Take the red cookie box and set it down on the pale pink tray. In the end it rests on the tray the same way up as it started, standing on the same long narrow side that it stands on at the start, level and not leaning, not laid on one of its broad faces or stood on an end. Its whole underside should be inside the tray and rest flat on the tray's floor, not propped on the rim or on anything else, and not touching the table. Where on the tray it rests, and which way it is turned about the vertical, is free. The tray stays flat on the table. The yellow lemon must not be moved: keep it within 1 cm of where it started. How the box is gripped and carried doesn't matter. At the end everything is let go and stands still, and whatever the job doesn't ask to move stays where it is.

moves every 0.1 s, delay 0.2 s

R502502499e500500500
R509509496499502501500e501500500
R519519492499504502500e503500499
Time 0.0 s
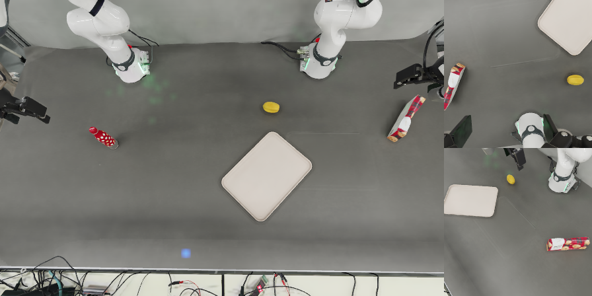C570 R629644345502597524401498515088e623596443

R529529489498505503500e504500499
R537536488497506504500e505500498
R543542489496507504500e506500500
R550547493496508504500e507500500
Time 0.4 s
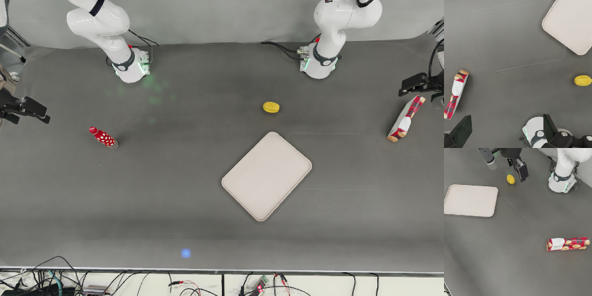C570 R638652341500598522402496521088e625596443

R554552497495509504500e508501500
R557555503494509504500e508501500
R560557510494510503500e509500502
R559557516494510502500e509501501
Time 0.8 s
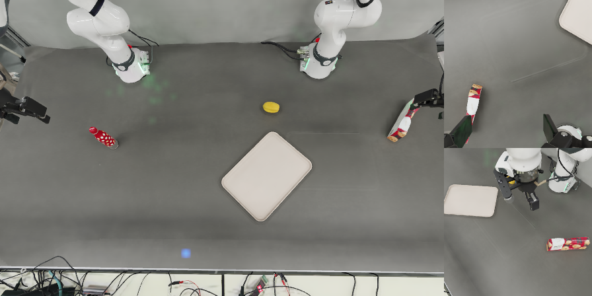C570 R660673339497599516406492533088e628596442

R556557522494510501500e508501501
R553556529494510501500e508501502
R549552534494509500500e508501503
R543547536495509499500e508501502
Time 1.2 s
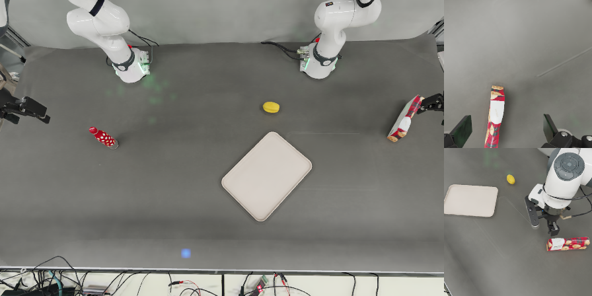C570 R685697348496599509412492547088e632596443

R536543536496508499500e507501502
R530538535496507499500e506501502
R524531532496506498500e505501502
R516524527497505498500e504500504
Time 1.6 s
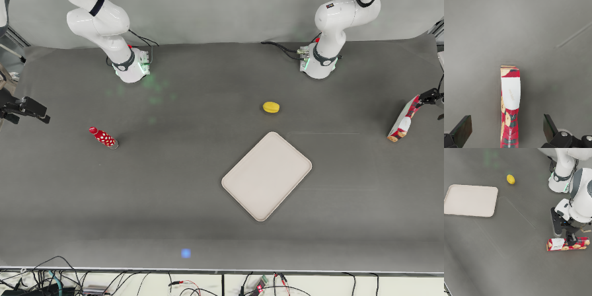C570 R703717364498600504419496558088e635597444

R510516520499504499500e503500502
R506508511e502500501
R503503503e501500500
hold
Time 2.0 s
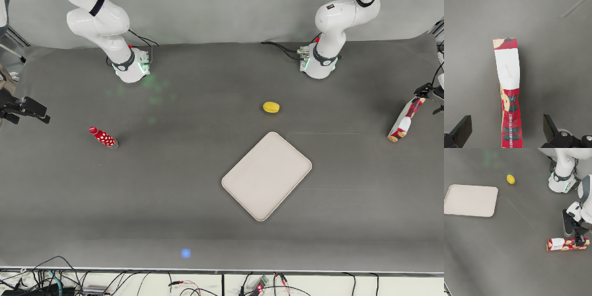C570 R710726374499600501423499564088e637597445

hold
hold
hold
hold
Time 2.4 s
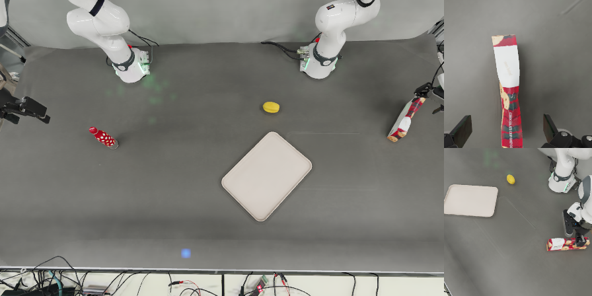C570 R710726375500600501423499564088e637597444

hold
R501515501499499500500
R501530503
R501530503499499499500
R501524500
R500518499
R501522501
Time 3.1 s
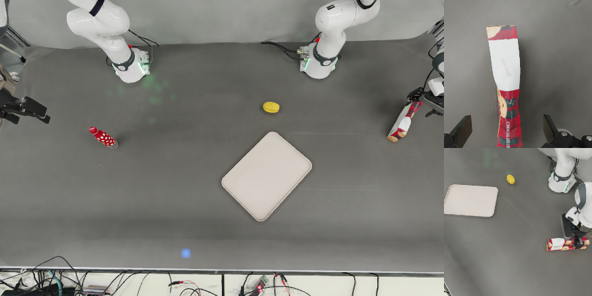C570 R711736376500600500422500563088e639599437

R501519499500499500500
R500509499
R500506500
R500507500
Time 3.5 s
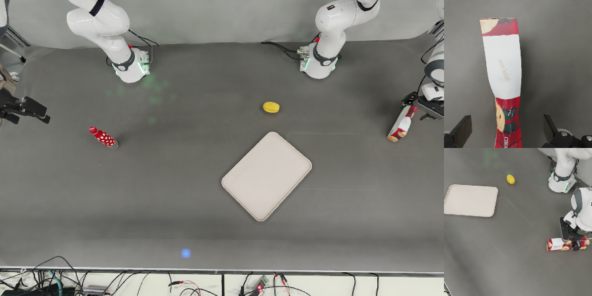C570 R711744376500600500421500562088e640601431

R500509499
R500508499
R500506499
R500506499
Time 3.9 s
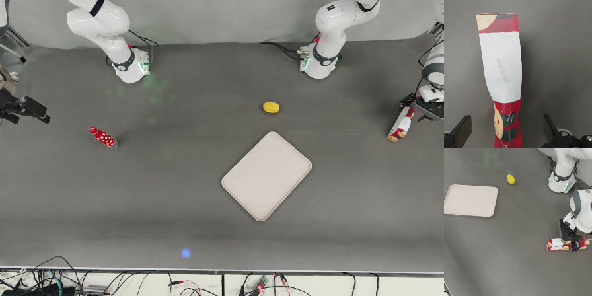C570 R711748376500600500421500562088e641602429

R501507499
R501504499
hold
hold
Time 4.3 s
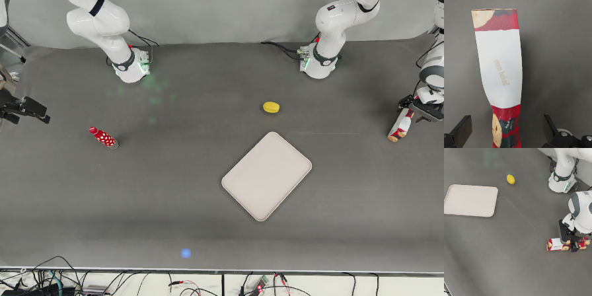C570 R711750376500600500421500562088e642603427

hold
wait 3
R500500500500500500460
R500500500500500500460
R500500500500500500460
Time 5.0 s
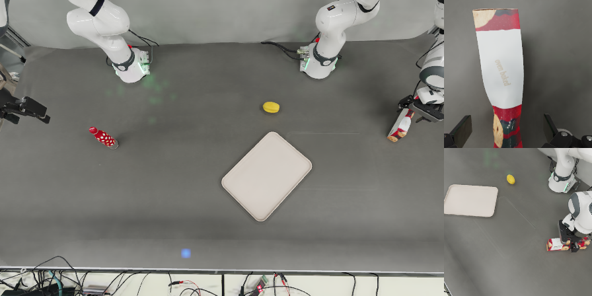C570 R711750376500600500421500562087e642604427

R500500500500500500460
R500500500500500500460
R500500500500500500460
R500500500500500500460
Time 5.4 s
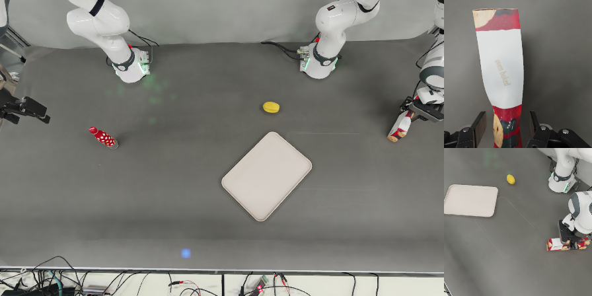C570 R711750376500600500421500562053e642604427

R500501501500500500461
R499493501500500500466
R499485501500500500466
R499471501500500500466
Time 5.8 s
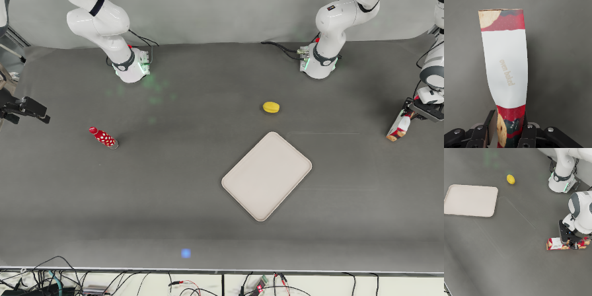C570 R711750376500600499421500562034e642603427

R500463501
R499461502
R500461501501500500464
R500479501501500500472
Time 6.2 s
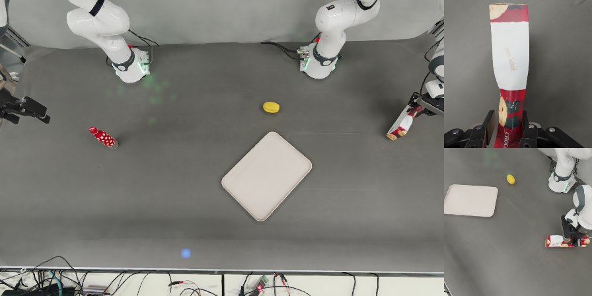C570 R711738376500600499422501562033e639599436

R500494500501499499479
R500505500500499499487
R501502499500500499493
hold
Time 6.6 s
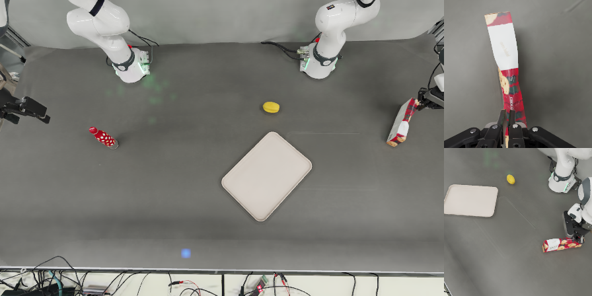C570 R711730376500600500421500562004e638597443

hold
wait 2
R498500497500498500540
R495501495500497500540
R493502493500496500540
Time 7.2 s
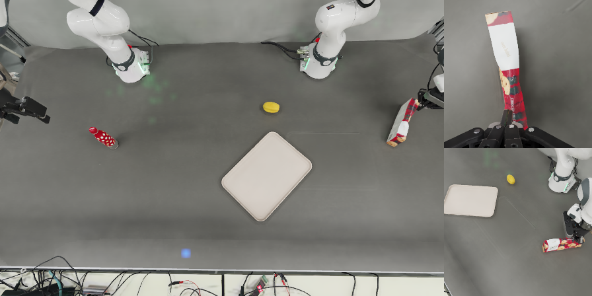C570 R711730376500600500421501561002e638597443

R493503493500496500540
R494506494500496500540
R494508493500496500540
R495512494500497500540
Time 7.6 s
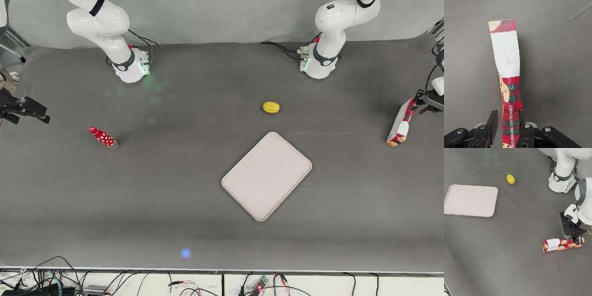C570 R708731374500600500418500557034e637598442

R496514495500497500540
R498520497500498500533
R499523498500499500525
R499516498499500500516
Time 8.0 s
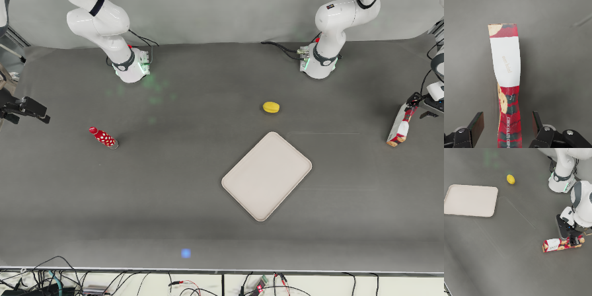C570 R707736372500600501415499553068e638599438

R500513498499500500507
R500511499
R500515500
R500513498
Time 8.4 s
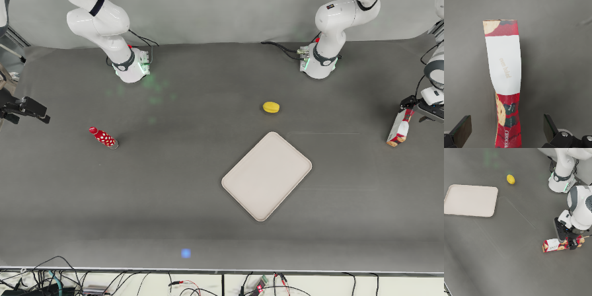C570 R706742372499600500415499553089e639600432

R500506499
R501504500
R500506500
R500509499
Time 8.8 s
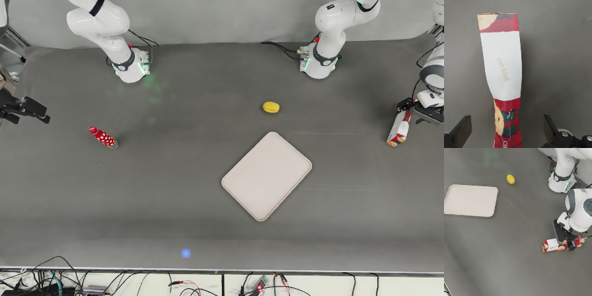C570 R706746372500600500415499553089e640602429

R500509499
R501508499
R501504499
R501502499
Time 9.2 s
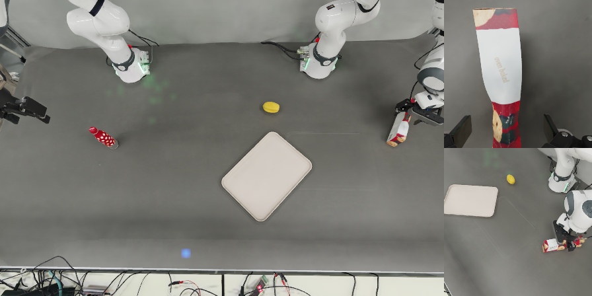C570 R706749372500600501415499553089e640603427

hold
hold
hold
hold
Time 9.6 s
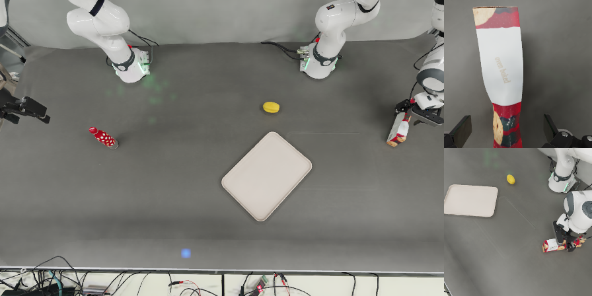C570 R706750371500600500415500553089e640603426

R500501500500500500460
R500501500500500500460
R500501500500500500460
R500500500500500500460
R500500500500500500460
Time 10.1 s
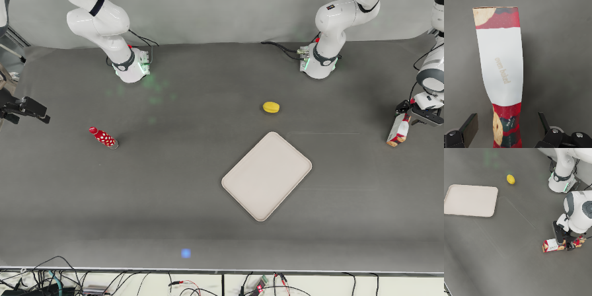C570 R706750371500600500415499553072e640603426

R500500500500500500460
R500501500500500500460
R500501500500500500461
R499493501500500500466
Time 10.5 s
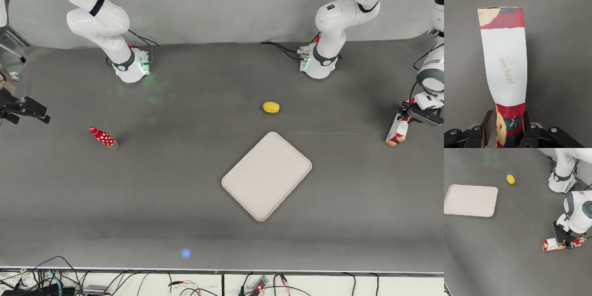C570 R706750371500600500415500553037e640603426

R499484501501500500466
R498470501501500500466
R499463502
R499461502
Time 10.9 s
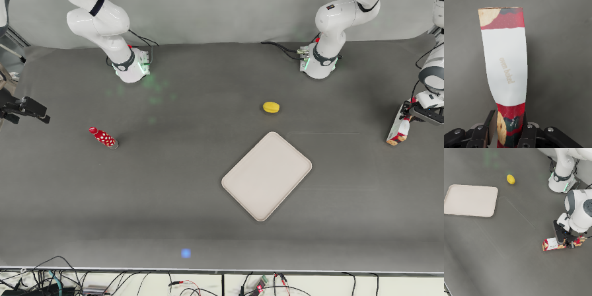C570 R706746371500600500415500553034e640602430

R500462502
R500478501
R500493502
R500504501
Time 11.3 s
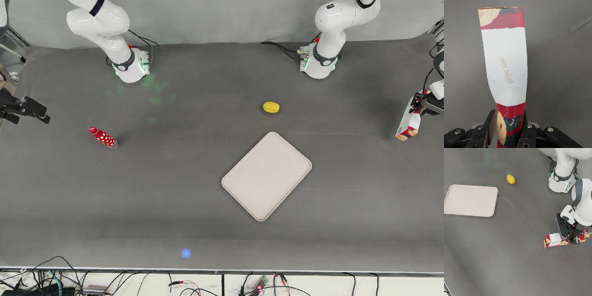C570 R706730371500600500415500553034e637598441

hold
hold
hold
hold
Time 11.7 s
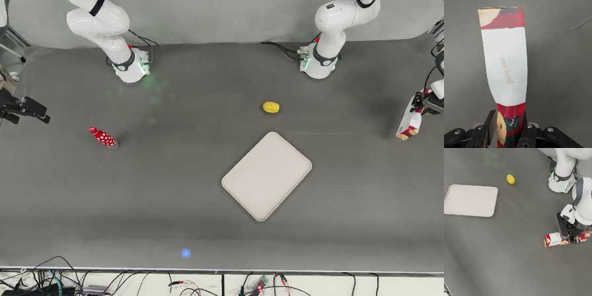C570 R706730371500600500415500553034e637597441

R497499494e499500499
R488497476500501499490e497502491
R473495450501502498490e494504480
R454495427502503497490e490507468
R435496413501504497490e484510462
R412496408500505497490e478512461
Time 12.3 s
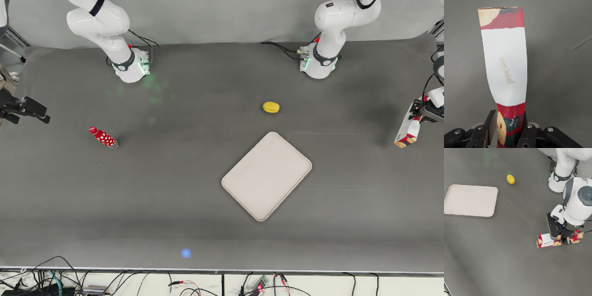C570 R698728357502600500417501555034e634598437

R387498409500505498490e470515461
R364501417500505499490e463518461
R346504432500505500490e457520465
R336506454500505501490e454521473
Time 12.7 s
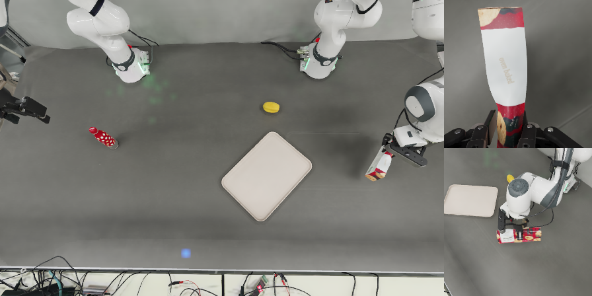C570 R654727319506600500422505562034e623604422

R335507477500505502490e453521480
R344508497500504503490e455521487
R362508513501503503490e459520492
R387507520502502502490e465517496
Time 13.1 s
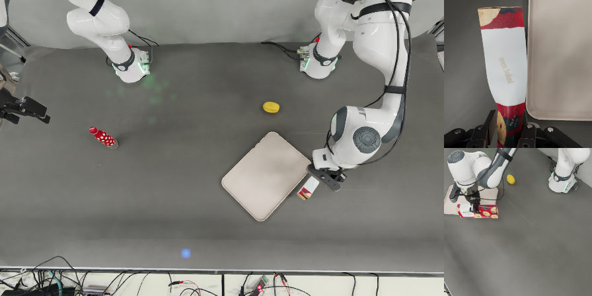C570 R583730304503600498428503569034e604612411

R419505520502502502490e475514498
R455503512e486508499
R488501504e497502499
R503500499
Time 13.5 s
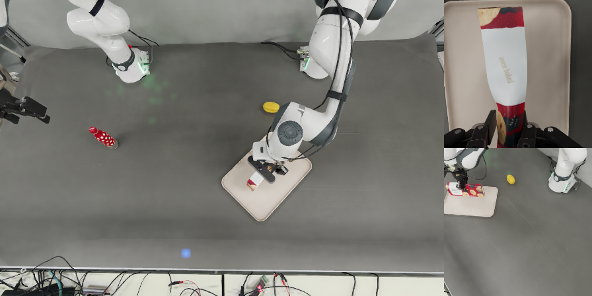C570 R538732312500600500430500572034e590618410

R503500499
hold
hold
hold
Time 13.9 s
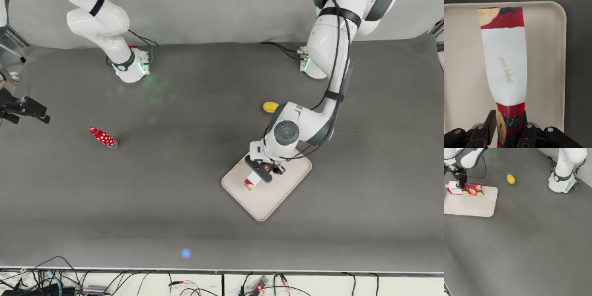C570 R537733312500600500430499572034e589619410

hold
R500513501499500498490
R500523501498500497490
R499524500497500498490
R499517498
R502511498
R501512499
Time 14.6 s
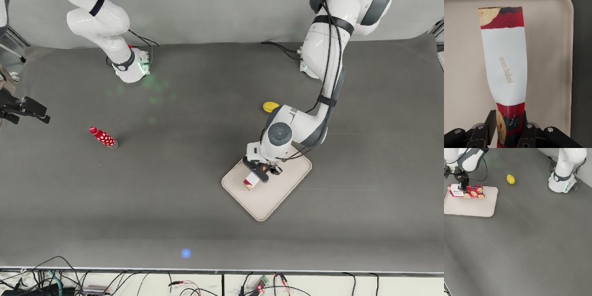C570 R537740313502600498430503572034e587621409

R499513499
R499508500
R499506500
R499507500
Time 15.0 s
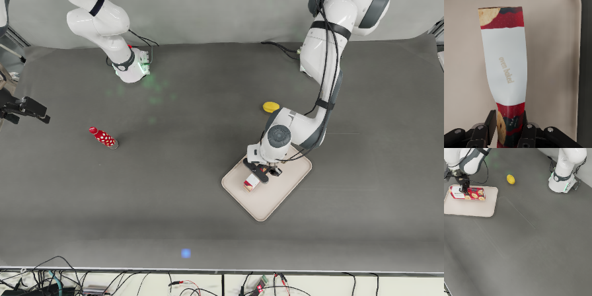C570 R537745313503600498430503572034e586623408

R499509499
R499508499
R499505499
R499502499
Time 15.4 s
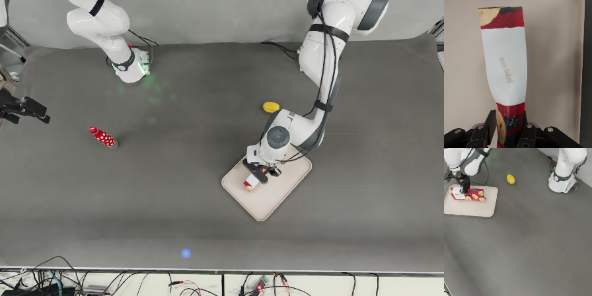C570 R537748313503600498430503572034e586624407

hold
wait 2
R499501500500500500540
R499501500500500500540
R499501500500500500540
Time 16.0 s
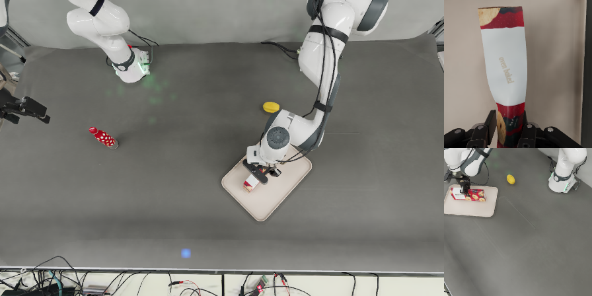C570 R537748313503600498430503572034e586624407

R500499500500500500540
R500488500500500500537
R500478501500500500529
R501465502500500500520
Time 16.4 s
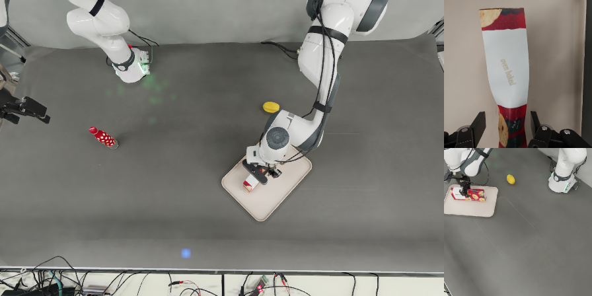C570 R537748312502600498430503572064e586624407

R501459503500500499512
R501460503
R500462503
R501480501
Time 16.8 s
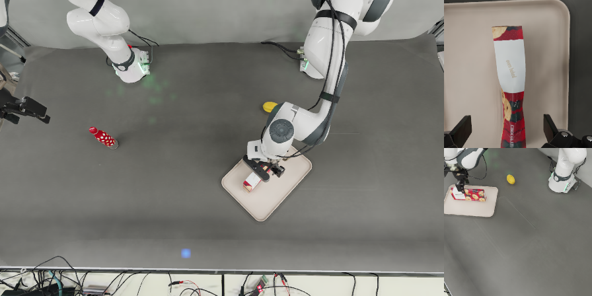C570 R536734313502600497430503572089e588619410

R503495501
R502504500
hold
hold
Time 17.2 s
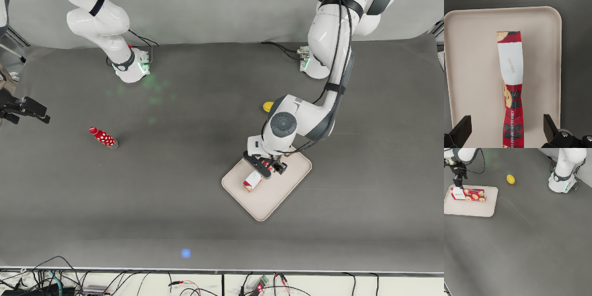C570 R536726313502600498430503572089e590616413

hold
hold
hold
hold
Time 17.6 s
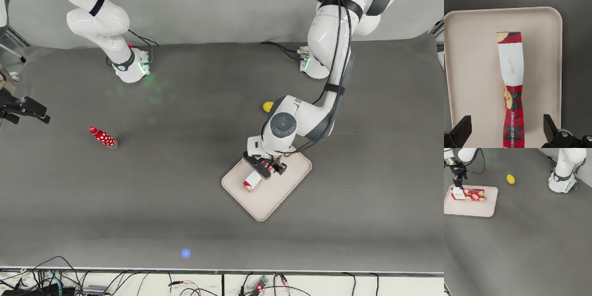C570 R536726313502600498430503572089e590617413

hold
hold
hold
hold
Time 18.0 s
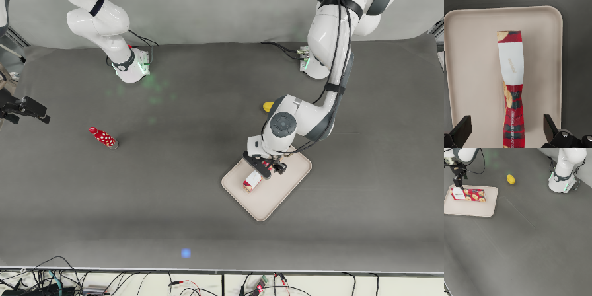C570 R536726313503600498430504572089e590616413

hold
hold
hold
hold
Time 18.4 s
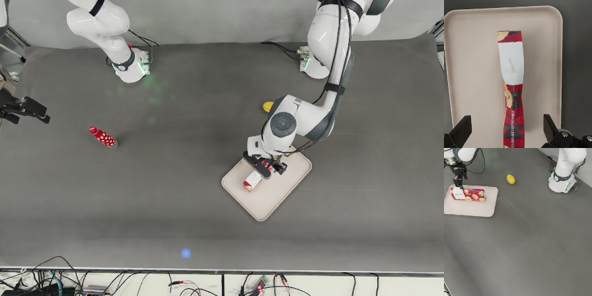C570 R536726313503600498430504572089e590616413

done
